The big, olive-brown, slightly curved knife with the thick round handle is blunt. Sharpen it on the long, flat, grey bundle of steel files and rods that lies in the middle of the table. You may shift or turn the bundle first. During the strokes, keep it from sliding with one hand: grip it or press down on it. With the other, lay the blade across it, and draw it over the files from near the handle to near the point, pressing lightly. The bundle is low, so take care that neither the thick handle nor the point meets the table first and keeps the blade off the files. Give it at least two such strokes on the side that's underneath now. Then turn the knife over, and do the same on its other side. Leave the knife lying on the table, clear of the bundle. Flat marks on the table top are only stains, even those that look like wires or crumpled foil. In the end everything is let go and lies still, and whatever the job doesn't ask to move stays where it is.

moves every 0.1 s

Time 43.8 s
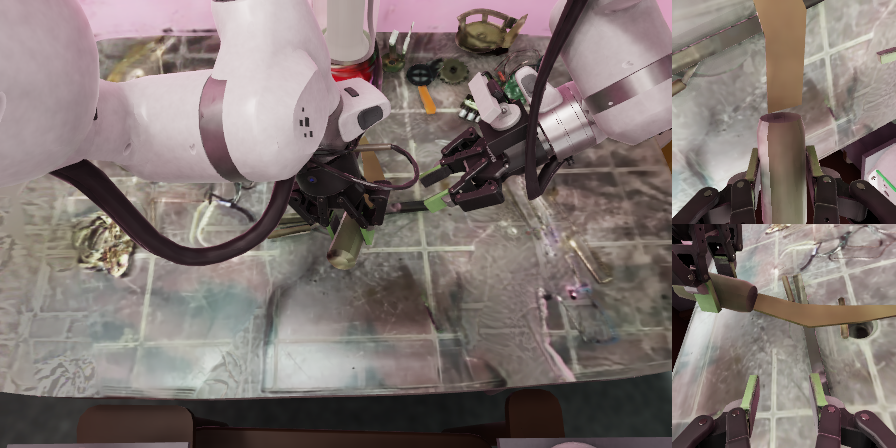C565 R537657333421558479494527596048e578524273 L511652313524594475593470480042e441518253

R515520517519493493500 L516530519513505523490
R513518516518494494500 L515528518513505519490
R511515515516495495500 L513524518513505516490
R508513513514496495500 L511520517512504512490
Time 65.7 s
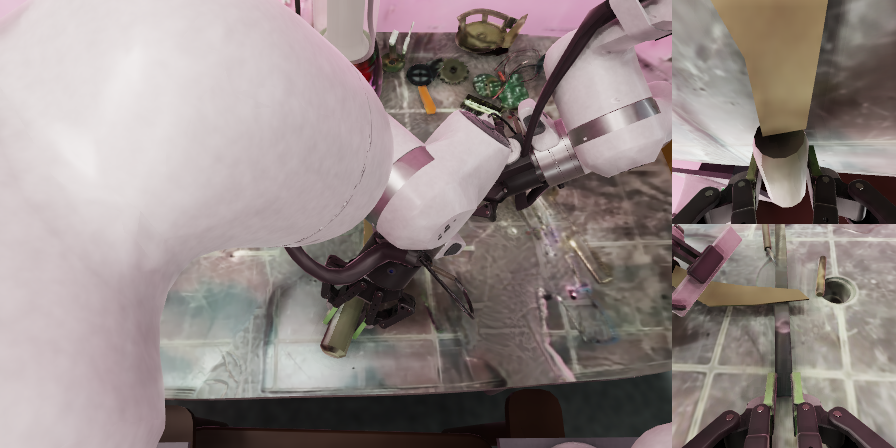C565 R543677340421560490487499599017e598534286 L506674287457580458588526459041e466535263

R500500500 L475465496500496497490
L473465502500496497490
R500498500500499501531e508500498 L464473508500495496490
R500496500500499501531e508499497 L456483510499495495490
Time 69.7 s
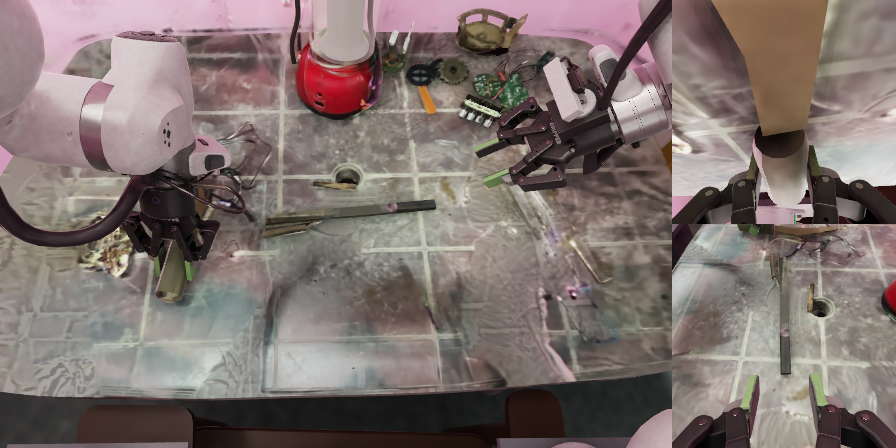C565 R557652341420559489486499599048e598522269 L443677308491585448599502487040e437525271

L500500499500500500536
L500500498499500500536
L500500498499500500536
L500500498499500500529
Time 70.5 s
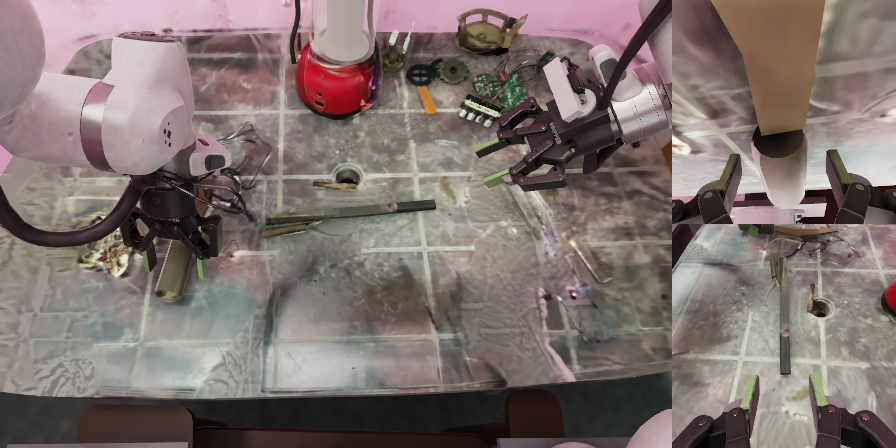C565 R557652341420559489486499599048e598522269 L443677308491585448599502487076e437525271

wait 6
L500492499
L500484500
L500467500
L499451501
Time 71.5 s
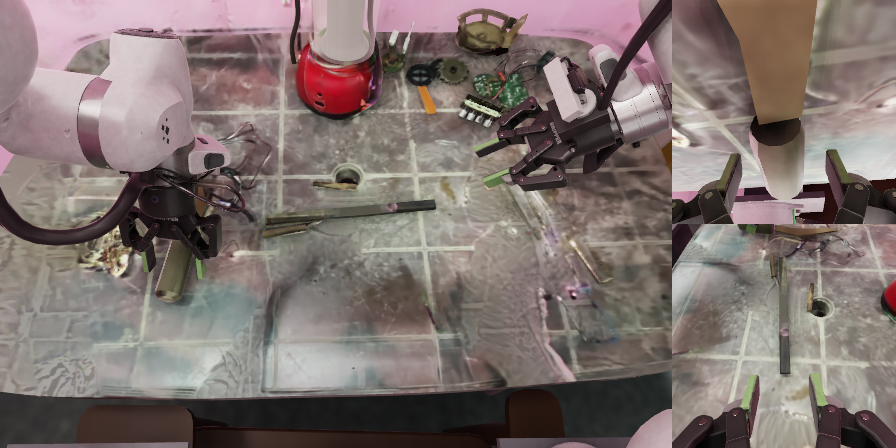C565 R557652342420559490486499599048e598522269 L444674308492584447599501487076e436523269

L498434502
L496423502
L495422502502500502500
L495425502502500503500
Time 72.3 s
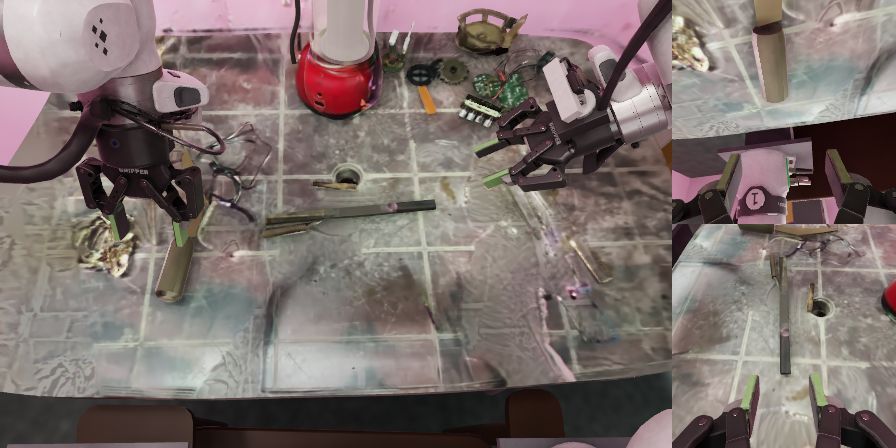C565 R557652341420559489486499599048e598522269 L445644308495585447599498487076e425514250

L493499501501501505500
L493500501501501505500
L495499501501500504500
L497499500
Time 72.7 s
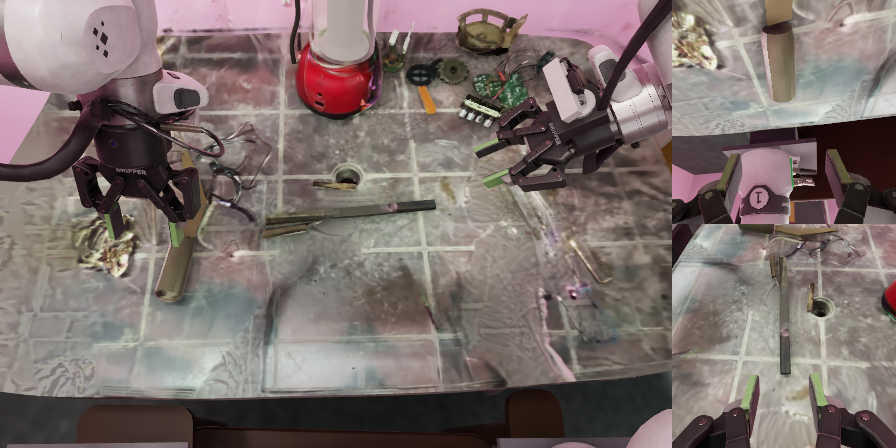C565 R557652341420559489486499599048e598522269 L443644308492585448599501487076e425514250

L499499500
hold
hold
hold
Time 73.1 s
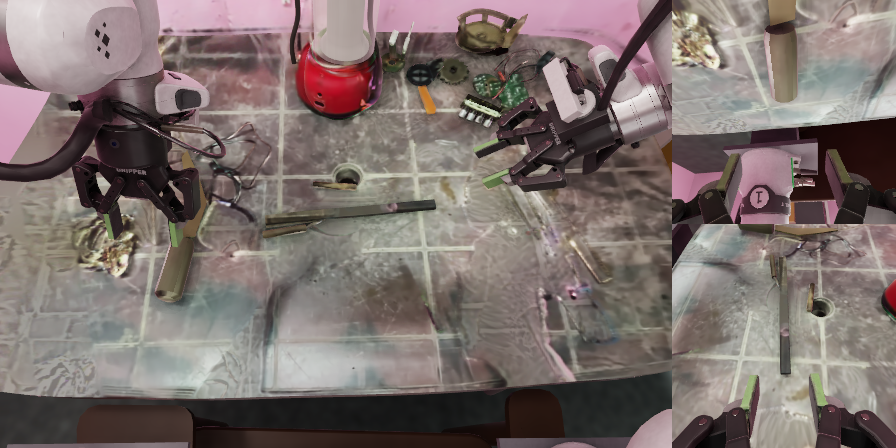C565 R557652341420559489486499599048e598522269 L443644308491585448599503487076e425514250

hold
hold
hold
hold
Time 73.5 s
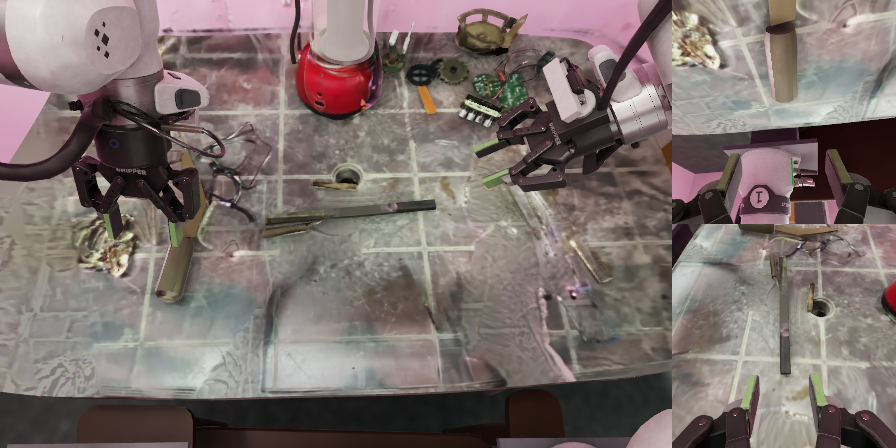C565 R557652341420559489486499599048e598522269 L443644308491585448599502487076e425514250

hold
hold
hold
hold
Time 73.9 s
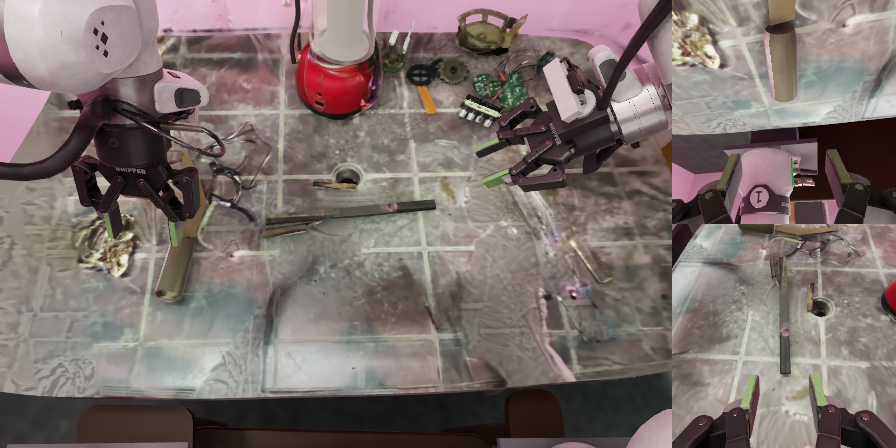C565 R557652341420559490486499599048e598522269 L443644308491585448599502487076e425514250

hold
hold
hold
hold
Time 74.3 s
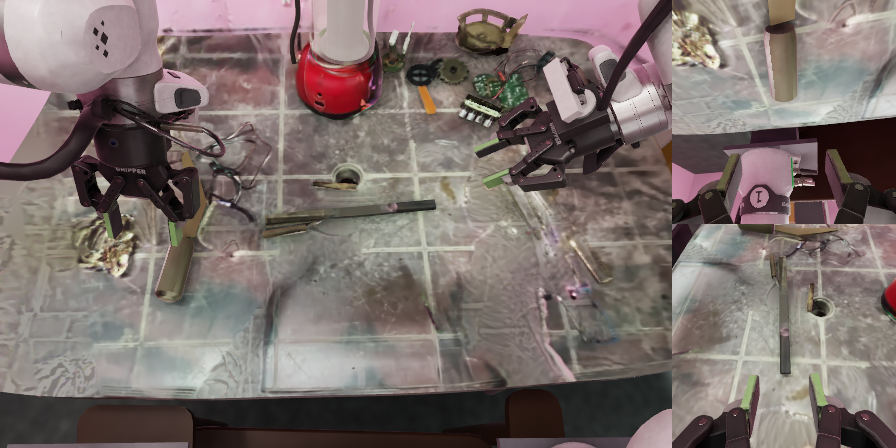C565 R557652341420559490486499599048e598522269 L443644308491585448599502487076e425514250

done
